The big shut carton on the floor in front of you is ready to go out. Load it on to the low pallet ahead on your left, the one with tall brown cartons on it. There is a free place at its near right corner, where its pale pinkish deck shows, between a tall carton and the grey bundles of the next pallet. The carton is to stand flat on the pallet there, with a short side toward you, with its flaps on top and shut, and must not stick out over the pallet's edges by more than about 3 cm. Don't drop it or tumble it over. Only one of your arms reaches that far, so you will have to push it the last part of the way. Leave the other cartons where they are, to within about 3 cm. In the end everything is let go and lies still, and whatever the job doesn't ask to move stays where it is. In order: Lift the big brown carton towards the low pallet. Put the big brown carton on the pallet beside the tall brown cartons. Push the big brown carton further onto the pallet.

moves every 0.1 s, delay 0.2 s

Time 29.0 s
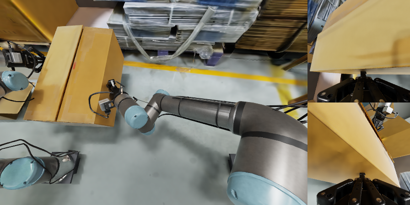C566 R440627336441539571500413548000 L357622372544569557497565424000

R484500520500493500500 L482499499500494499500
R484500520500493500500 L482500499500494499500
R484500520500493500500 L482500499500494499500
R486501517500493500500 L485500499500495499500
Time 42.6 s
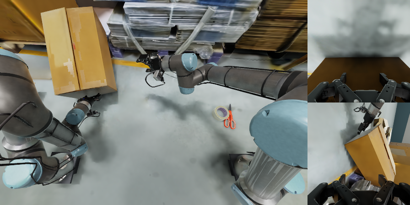C566 R481632373424550541447415505087 L385691355483562577402500479087

L494535515503500500500
L496522510
L498513506
L499506503
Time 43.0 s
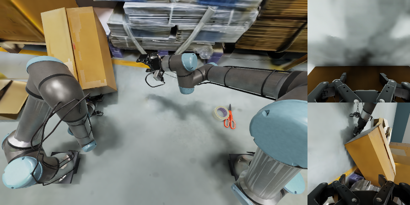C566 R481632373424550541447415505087 L383704361483559579402500479087

L499503501
hold
hold
hold
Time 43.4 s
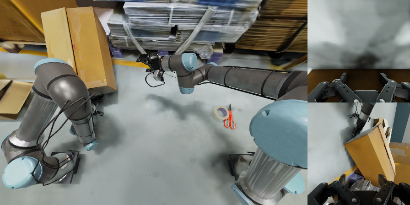C566 R481632373424550541447415505087 L383706362483558579402500479087

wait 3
L500499501
L500498502
L499497505
L498495508500500501500
L497492512
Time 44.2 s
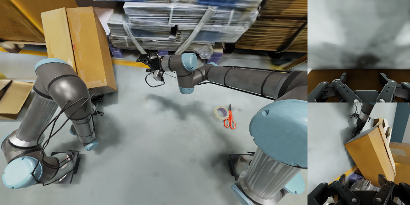C566 R481632373424550541447415505087 L382706362483558579402500479087

L496490515
L496486518500501499500
L495482520501502498500
L494477524501502496500
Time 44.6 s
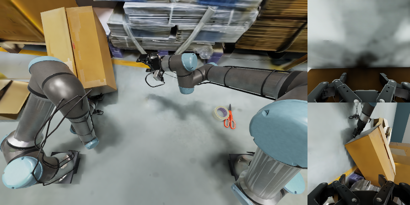C566 R481632373424550541447415505087 L382704364482558579402500479087

L494473526502502495500
L493469529501501495500
L493467531501501496500
L492465532
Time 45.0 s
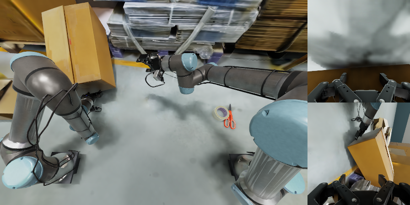C566 R481632373424550541447415505087 L380699370486558580402503480087

L492464533501500499500
L491464534500500501500
L491464534
L490464534
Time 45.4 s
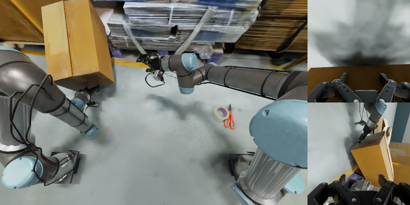C566 R481632373424550541447415505087 L378692376487558580402505481087

L489464533500501502500
L489463533
L488463533500502502500
L488463533
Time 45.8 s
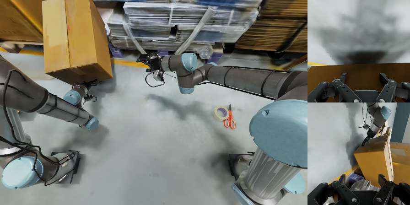C566 R481632373424550541447415505087 L376683385486559580402503481087

L488463533
L487464533500502502500
L487464533
L486465534500503502500
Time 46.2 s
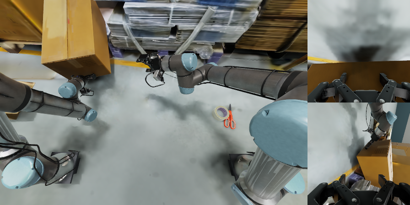C566 R481632373424550541447415505087 L373674393487559580402502482087

L486465534501503501500
L485466535501503501500
L485467535501503501500
L485468536500503500500
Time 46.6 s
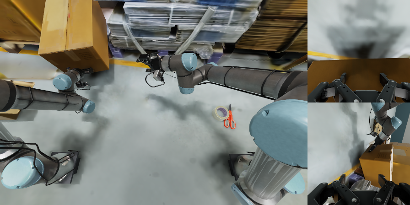C566 R481632373424550541447415505087 L370666401488558580401500485087

L484469536500504500500
L484470537500504500500
L483470537500504500500
L483471538500504500500
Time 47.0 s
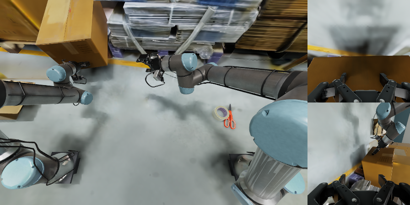C566 R481632373424550541447415505087 L367660408489558580401500487087

L483472538501504500500
L483473538501504500500
L483474538501504500500
L483474539500505500500
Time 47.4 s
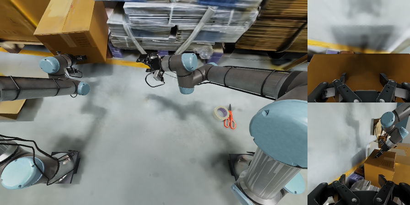C566 R481632373424550541447415505087 L363653417492558581400500490087

L483475539500505500500
L484475540500505500500
L484475540500505500500
L485474540500504500500
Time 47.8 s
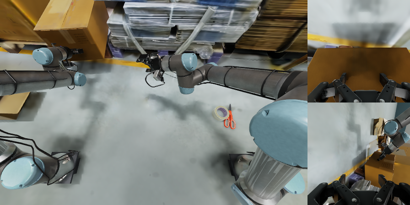C566 R481632373424550541447415505087 L358646427496558581400500495087

L485474540500504500500
L486474540500504500500
L486475540500504500500
L487475540500504500500
